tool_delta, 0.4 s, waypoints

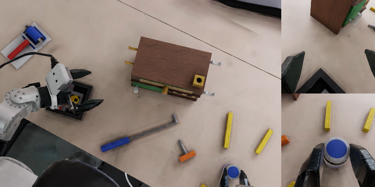R 218 792 -39, 11 49 86, 99 0 -13, 35. L -118 779 169, 88 39 28, 40 -27 -87, 82. Camera 832, 0 98 19, 100 0 0

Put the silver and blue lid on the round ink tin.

R497501502500500500465 L500500500
